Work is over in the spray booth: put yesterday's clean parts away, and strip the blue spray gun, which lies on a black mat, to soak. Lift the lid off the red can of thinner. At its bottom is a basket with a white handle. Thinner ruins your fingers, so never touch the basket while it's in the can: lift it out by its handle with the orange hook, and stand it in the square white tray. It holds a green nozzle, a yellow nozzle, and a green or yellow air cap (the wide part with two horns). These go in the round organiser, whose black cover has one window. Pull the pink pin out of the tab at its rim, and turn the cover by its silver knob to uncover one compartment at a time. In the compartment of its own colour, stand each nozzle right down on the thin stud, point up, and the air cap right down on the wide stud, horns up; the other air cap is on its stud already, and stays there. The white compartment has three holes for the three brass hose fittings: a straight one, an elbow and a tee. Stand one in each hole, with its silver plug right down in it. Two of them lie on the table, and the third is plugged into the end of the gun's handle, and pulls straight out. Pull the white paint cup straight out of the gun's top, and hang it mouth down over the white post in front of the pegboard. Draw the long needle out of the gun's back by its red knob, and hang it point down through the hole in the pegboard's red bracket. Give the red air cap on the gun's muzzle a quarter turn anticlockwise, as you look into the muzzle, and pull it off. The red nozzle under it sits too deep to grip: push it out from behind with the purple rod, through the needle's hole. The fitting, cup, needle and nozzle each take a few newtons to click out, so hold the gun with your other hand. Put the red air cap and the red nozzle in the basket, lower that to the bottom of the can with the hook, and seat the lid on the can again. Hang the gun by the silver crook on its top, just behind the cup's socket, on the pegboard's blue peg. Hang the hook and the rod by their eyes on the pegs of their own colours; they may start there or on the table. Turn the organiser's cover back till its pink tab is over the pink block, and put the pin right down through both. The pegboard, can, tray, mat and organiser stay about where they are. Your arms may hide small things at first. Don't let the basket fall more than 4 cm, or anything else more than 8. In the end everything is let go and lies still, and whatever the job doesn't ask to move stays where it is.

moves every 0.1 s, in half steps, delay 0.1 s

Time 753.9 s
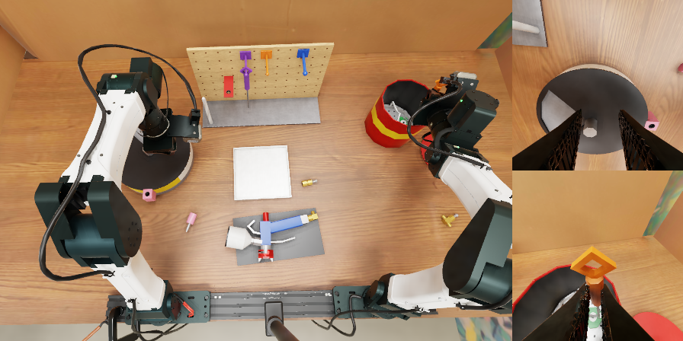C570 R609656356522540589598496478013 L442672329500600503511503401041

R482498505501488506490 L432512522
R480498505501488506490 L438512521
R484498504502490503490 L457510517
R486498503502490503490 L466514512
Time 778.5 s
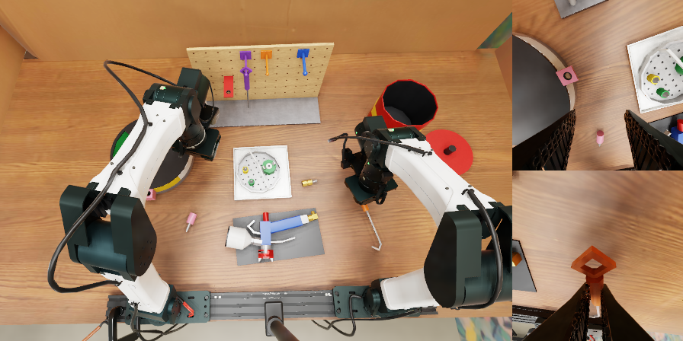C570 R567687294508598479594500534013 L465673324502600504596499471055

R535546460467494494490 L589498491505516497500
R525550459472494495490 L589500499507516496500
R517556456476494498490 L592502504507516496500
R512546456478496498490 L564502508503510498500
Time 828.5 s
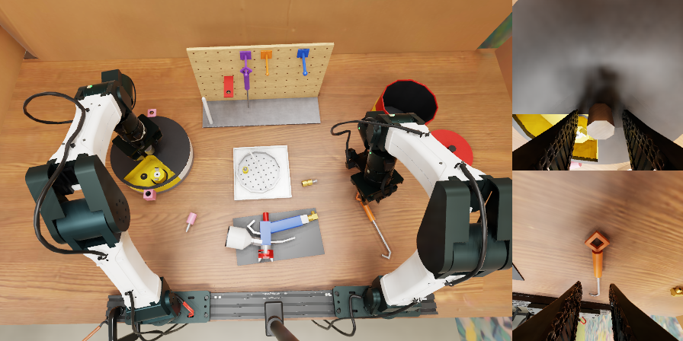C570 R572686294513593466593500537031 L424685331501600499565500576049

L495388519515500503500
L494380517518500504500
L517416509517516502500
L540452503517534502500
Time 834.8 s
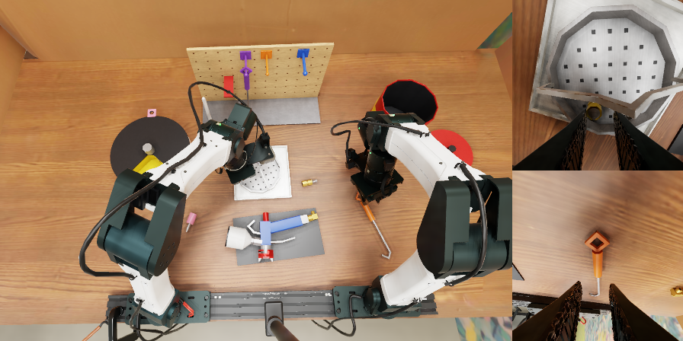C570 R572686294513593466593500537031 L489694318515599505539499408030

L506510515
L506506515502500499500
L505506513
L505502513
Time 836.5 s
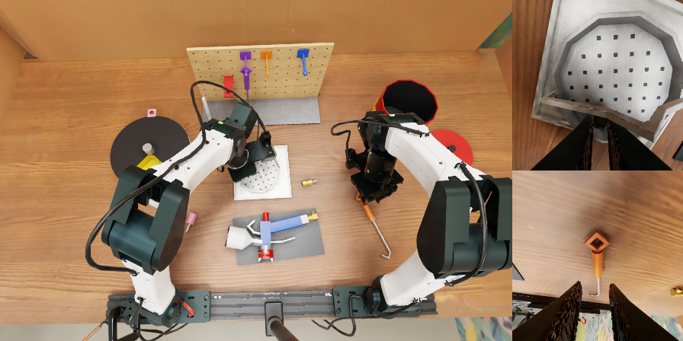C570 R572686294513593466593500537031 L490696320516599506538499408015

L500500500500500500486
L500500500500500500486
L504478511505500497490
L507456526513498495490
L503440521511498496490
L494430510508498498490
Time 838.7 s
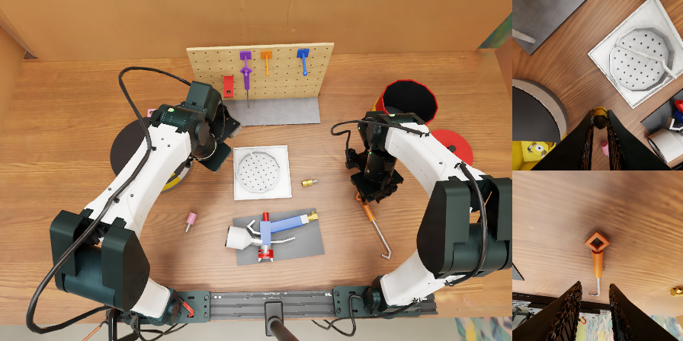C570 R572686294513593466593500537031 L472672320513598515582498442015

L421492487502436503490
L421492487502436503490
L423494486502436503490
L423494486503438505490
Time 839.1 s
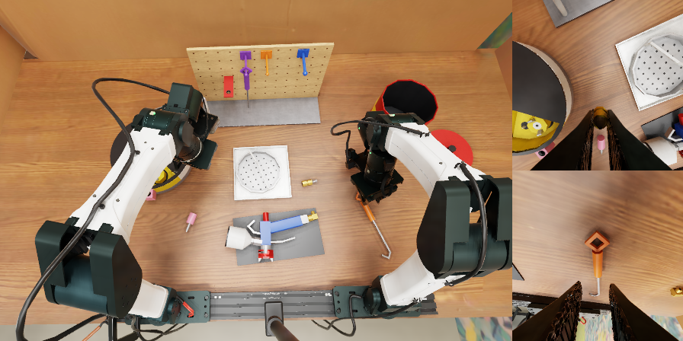C570 R572686294513593466593500537031 L463672320509598517595497468015

L422496484503438505490
L421496482503436505490
L421496482503436505490
L423496481503436505490
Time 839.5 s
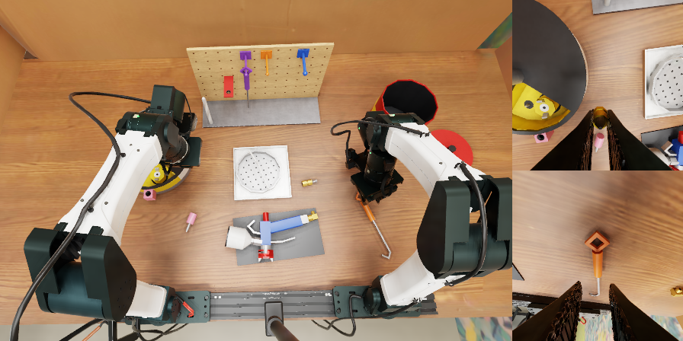C570 R572686294513593466593500537031 L454672320504598519600497496015

L423508481498436505490
L424522479494436506490
L423522477494436506490
L425524476492436507490
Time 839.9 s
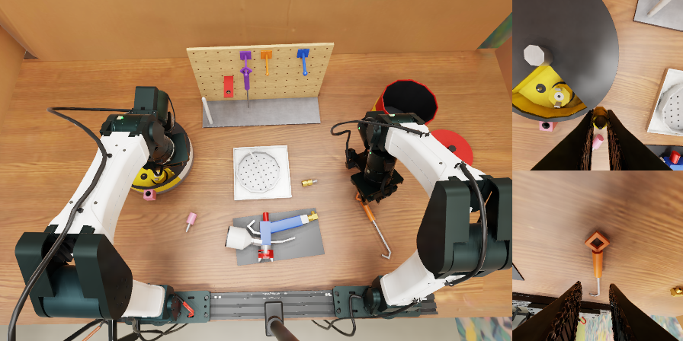C570 R572686294513593466593500537031 L445673320499598519597496524015

L423514486497436506490
L422506496501436506490
L422506496501438506490
L424508495501438506490
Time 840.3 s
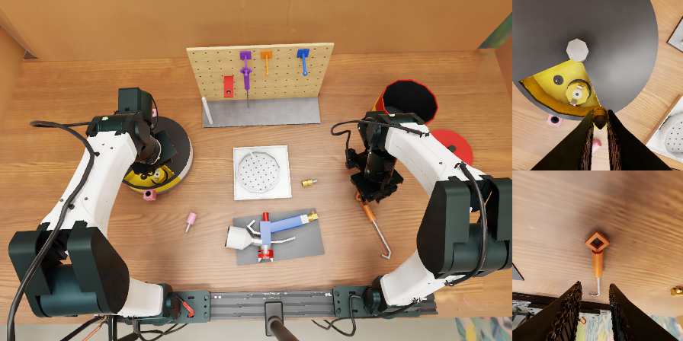C570 R572686294513593466593500537031 L436674319495598517586496551015

L428508494499442507490
L434506496501446506490
L431506495501446506490
L428508494501444506490
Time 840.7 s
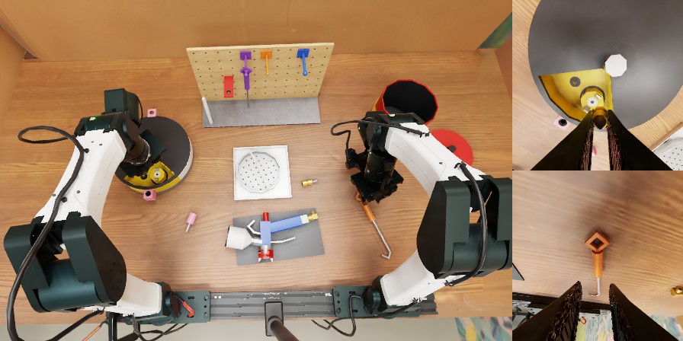C570 R572686294513593466593500537031 L428677319491599514570496571015

L435522486498448508490
L446530482495456507490
L457534476493464508490
L464534472492472507490
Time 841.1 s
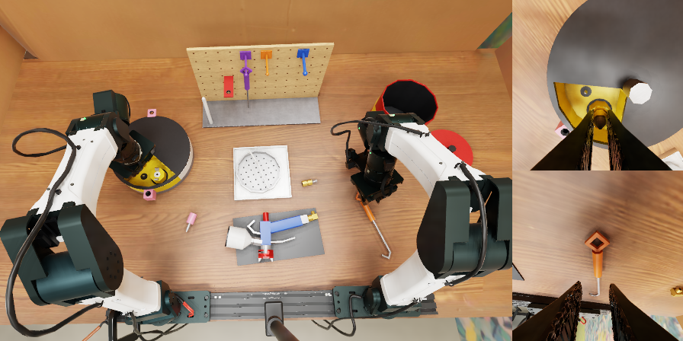C570 R572686294513593466593500537031 L422680319489599512554495584015

L472536470492480507490
L477538467490484506490
L481538467490488506490
L481536470490490506490
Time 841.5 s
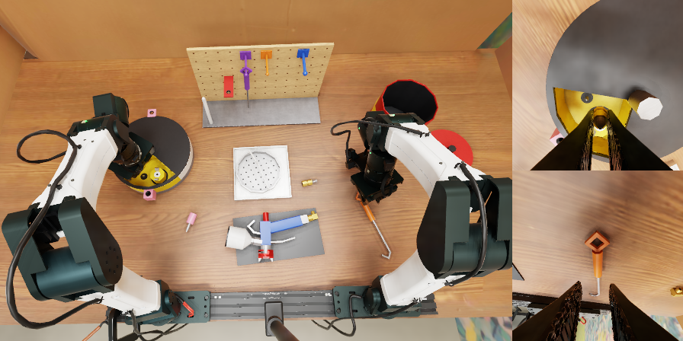C570 R572686294513593466593500537031 L420683319488599512548495588015

L481534470491492508490
L481534470491492508490
L482532469490492506490
L482526469490492506490
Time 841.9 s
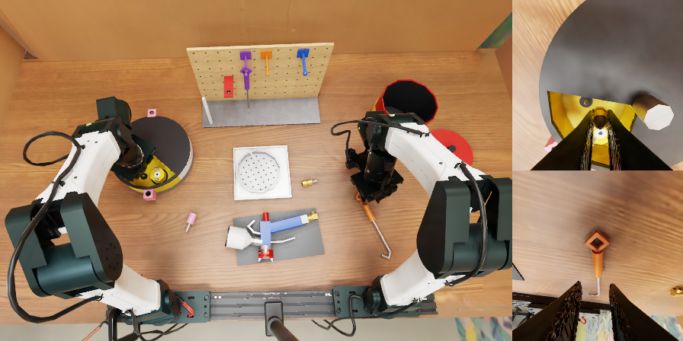C570 R572686294513593466593500537031 L420686319488599512548495588015

L482522469490492506490
L482518469492492507490
L481516470492492507490
L482516469492492507490
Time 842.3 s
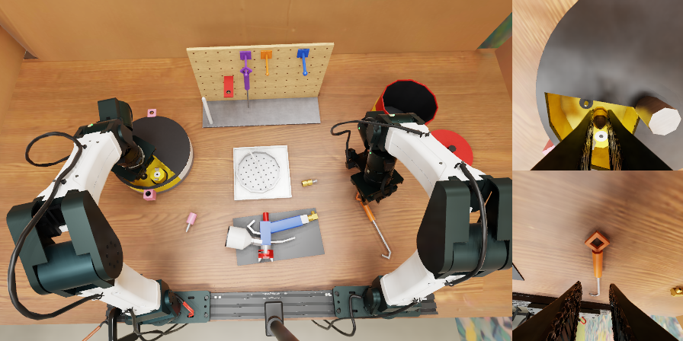C570 R572686294513593466593500537031 L420687319488599512548495588015

L482514471492492507490
L483508478494494506490
L489502488496496505490
L493500492
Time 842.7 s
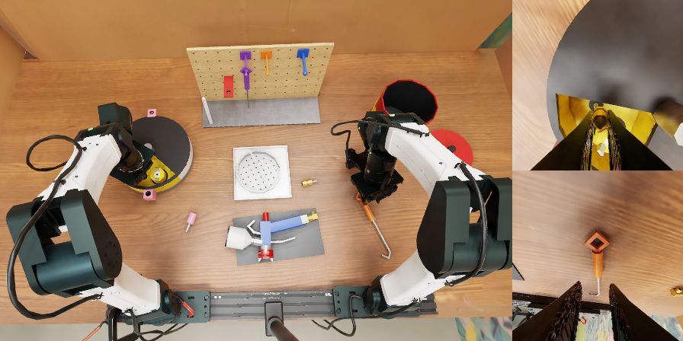C570 R572686294513593466593500537031 L419689316486599508545499589015

L498500497
hold
hold
hold
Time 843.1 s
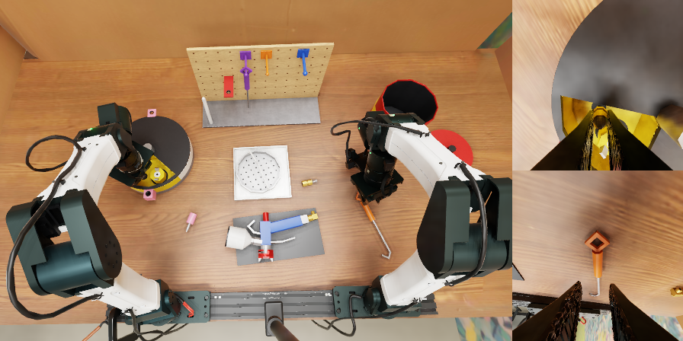C570 R572686294513593466593500537031 L418689316485599508545500589015

L503506496
L503512496496500497490
L503514494
L502518495495500498490
L502522495492500498490
L503524494492500498490
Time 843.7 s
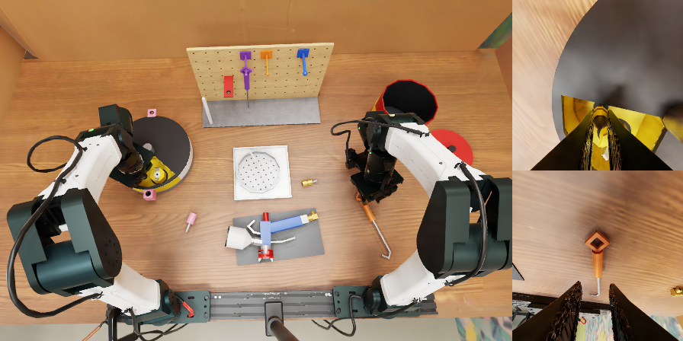C570 R572686294513593466593500537031 L418690315485599506545501589015

L503518496495500498490
L501516497
L502516495
L502516495495500498490
L502514495495500498490
L502516495495500498490
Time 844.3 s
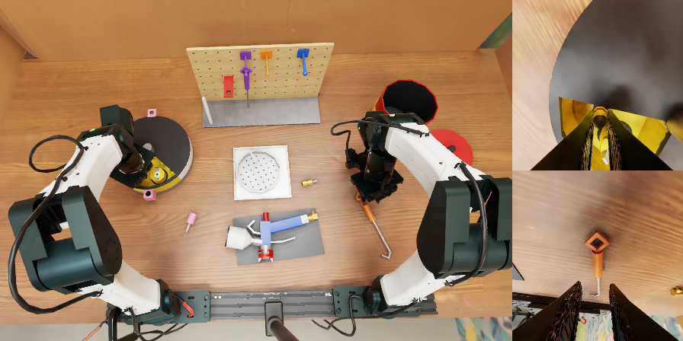C570 R572686294513593466593500537031 L418691315485599506545501590015

L503512496
L502510495
L502502495
L503500496
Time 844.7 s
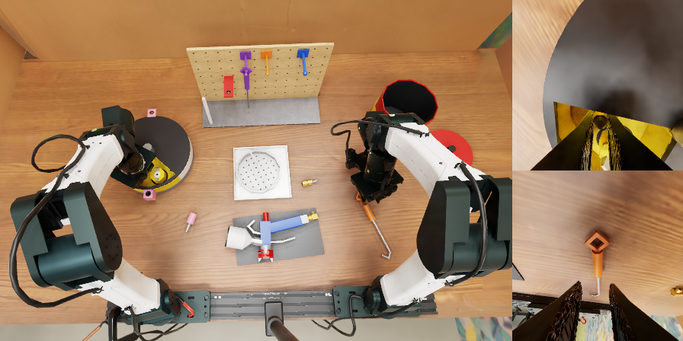C570 R572686294513593466593500537031 L418693315485599505544502590015

L503502496
L503502496
L503500496
L503502496
L503502496
L503502496
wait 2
L501502497497500499517
L501500497497500499517
L500500500500500500513
L498496508
L498496508
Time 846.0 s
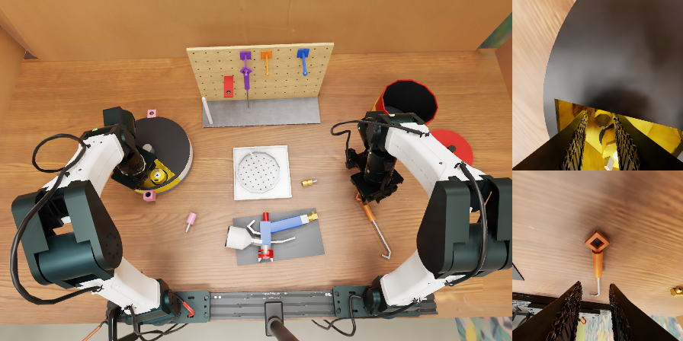C570 R572686294513593466593500537031 L418694314486599501544505590030

L498496508
L498496505
L498496505
L498496505
L497494504
L500484504505502502500
L501472506508502502500
R501506490496502500500 L504460507510502501500
R504512482493502499500 L507446505513504502500
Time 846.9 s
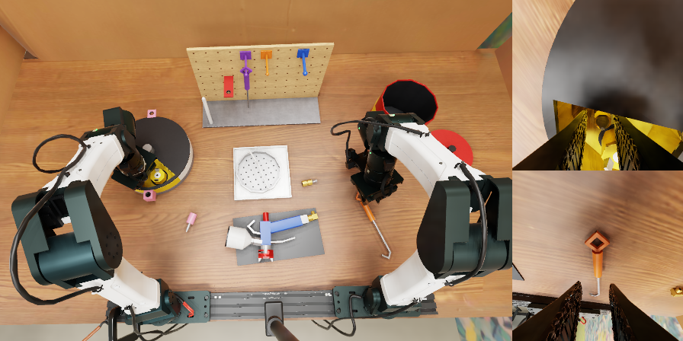C570 R572686294513593466593500537031 L418694314486599502544504590030

R523512480495516498500 L507432508516504505500
R545512477497528499500 L506422506518504504500
R564508483501542497500 L505418504521502504500
R571506483505548497500 L507416505521504504500
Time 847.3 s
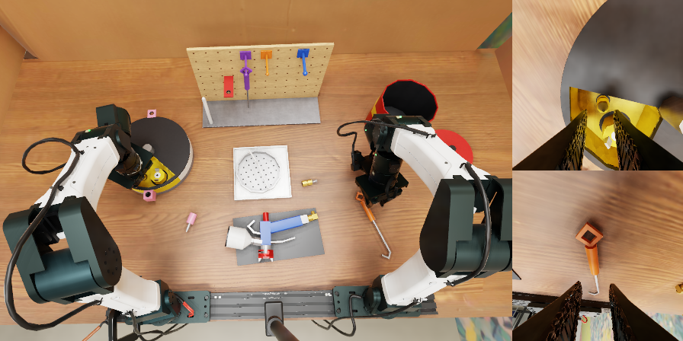C570 R576687292511592463596501529031 L418686313485599507544500590030

R573500496510550497500 L509428520515514503500
R574494502514552497500 L509442536507526501500
R566500504510548497500 L509448548503538498500
R558504506508542498500 L511450556503544498500
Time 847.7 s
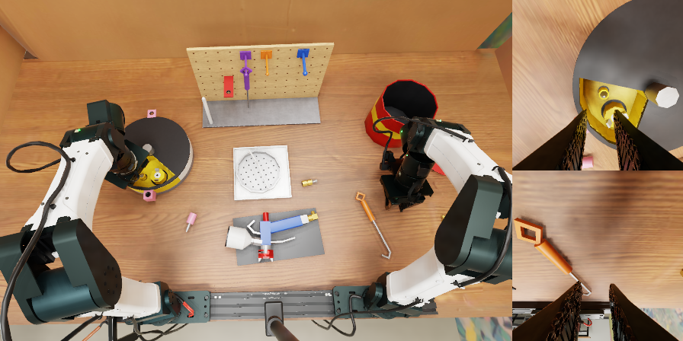C570 R589688290502593463600499503031 L419678313484598511549498587030

R559504508508542498500 L516464549500550496506
R565504509508544498500 L519470547499554494506
R564504508508544498505 L520472548498556492505
R558502509510540497505 L521472550498558492500
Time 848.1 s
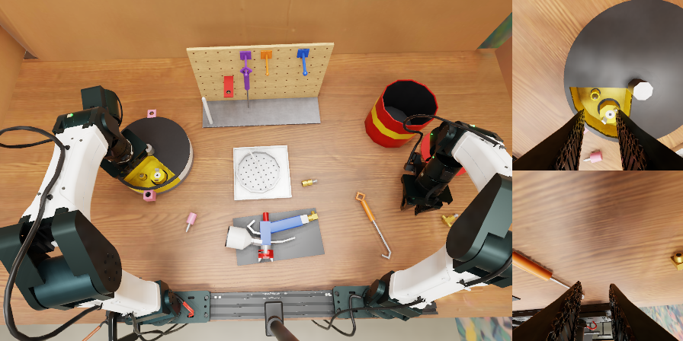C570 R598689289495594466598498481032 L419674318487599510566501575036

R559502508510542497500 L522474552498558492500
R567502506510546497500 L523478549498558492500
R570504507510546497500 L523482549500558491500
R566504507510542497500 L523486549500558491500
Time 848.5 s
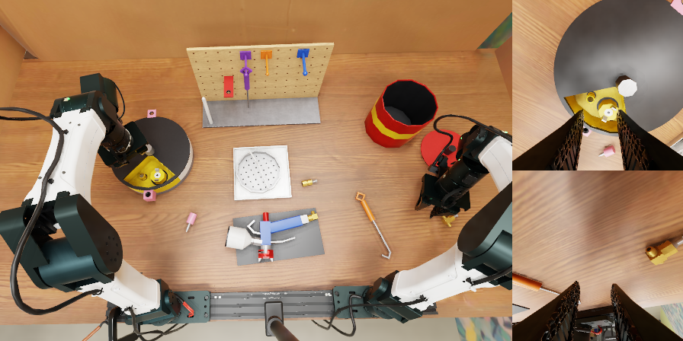C570 R608689288490595470591497459035 L420673322491599506582504557037

R567502506508544498500 L523490549500558491506
R570502502508548498500 L525492548500558491506
R553502505506536499500 L522490540502544492500
R546502504506534499500 L521490537503538494500
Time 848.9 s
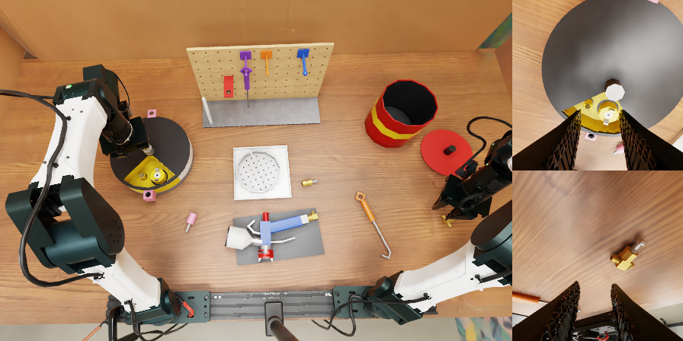C570 R619689287485596476580497440035 L421674326495600503594504535042

R545502507506532499500 L519490533503532494500
R547502506506532499500 L519490533503528494500
R540502503506528499500 L519492530505524493500
R532496505506522499500 L517494527505520493500
